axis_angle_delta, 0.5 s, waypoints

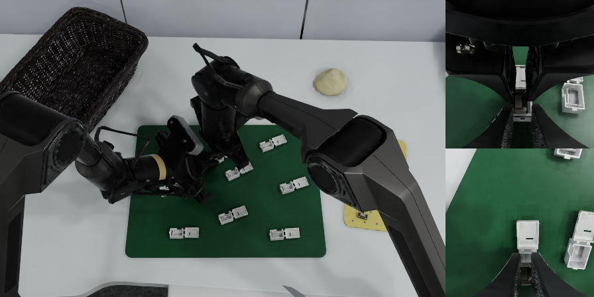R 360 15 34, 2 0 -100, -83 -56 -2, 9. L 345 35 18, 46 -67 -58, -83 -56 -1, 15. Camera -120 -2 866, 50 1 -86, 1 -100 -1

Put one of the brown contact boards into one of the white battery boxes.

right position: 0.1 -0.2 -0.2; rotation: 0.03 0.43 -0.90 0.4; gripper: 0.4
left gripper: 1.1
